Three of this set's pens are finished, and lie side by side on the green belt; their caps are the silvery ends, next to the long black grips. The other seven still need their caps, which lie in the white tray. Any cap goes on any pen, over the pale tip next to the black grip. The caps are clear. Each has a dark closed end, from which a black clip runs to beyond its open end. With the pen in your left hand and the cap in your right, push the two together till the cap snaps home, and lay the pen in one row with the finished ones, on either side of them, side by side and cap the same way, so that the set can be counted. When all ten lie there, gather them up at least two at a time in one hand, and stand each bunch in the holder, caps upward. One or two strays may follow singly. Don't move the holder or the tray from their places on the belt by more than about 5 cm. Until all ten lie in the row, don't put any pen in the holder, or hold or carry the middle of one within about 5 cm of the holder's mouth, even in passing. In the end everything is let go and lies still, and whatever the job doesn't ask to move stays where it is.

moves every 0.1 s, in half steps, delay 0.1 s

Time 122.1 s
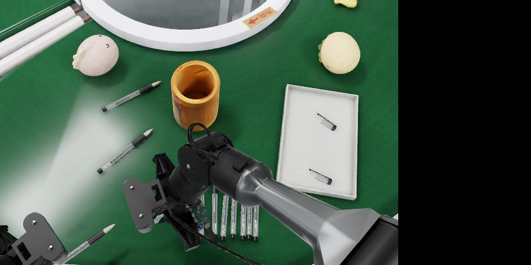C563 R484698309468594490537503407012 L440698287527592527438495578005

R472508484497482495490 L512508474490508494496
R476508485497484495490 L513508476490506494496
R479508487497486495490 L514506478490506494496
R488506489497490495490 L514506483490504494496
R491506486497494495490 L519506490488502492496
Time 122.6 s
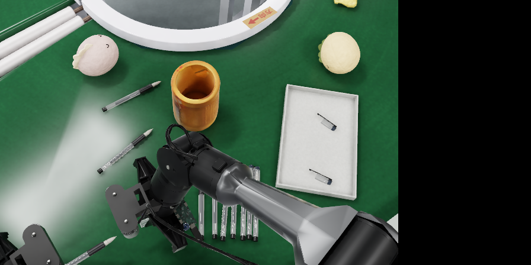C563 R478698308469594487545503411012 L440698284528592526443494582005

R490506484497494495490 L524508497488500492496
R493506486495496496490 L523508498488498492496
R490506484495496496490 L526508501488498492496
R489506482495498496490 L527506505488496492496
R492504485 L524506505490496494496
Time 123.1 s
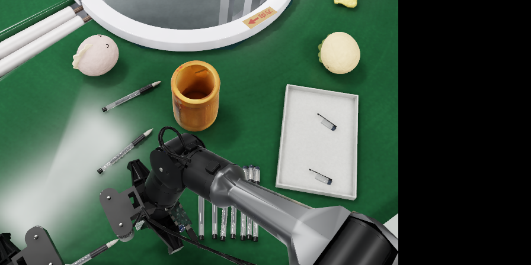C563 R476698307470594487547503412012 L442698283529592526445494583005

R493504486 L522504508490496494496
R492504488 L521504510491496495496
R495504488 L519504509491496495496
R498504490 L518502507491496495496
R501504490 L515502507491498495496
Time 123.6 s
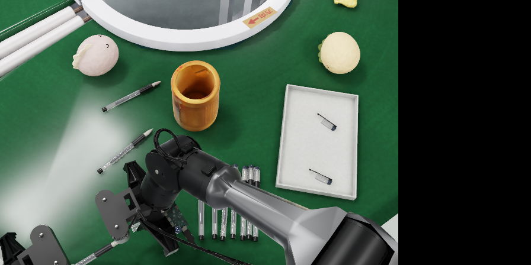C563 R475698306470594487547503412012 L443698283530592525444495583005

R499504492 L513502506493498496496
R499504492 L513502506493498496496
R499504492 L513502506493498496496
R501504493 L512502505494498495496
R501504496 L509500502495498496496
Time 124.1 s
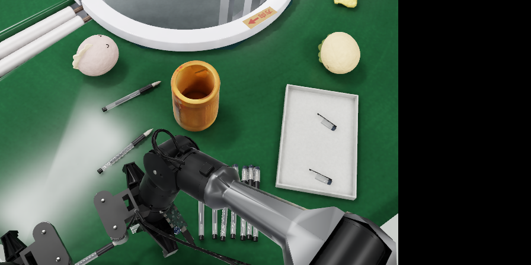C563 R475699305471595486547501412012 L444698284530593523444497583005

L506500500
hold
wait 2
R498500499 L503500500
R495498496 L504500501
R494498498 L506500502
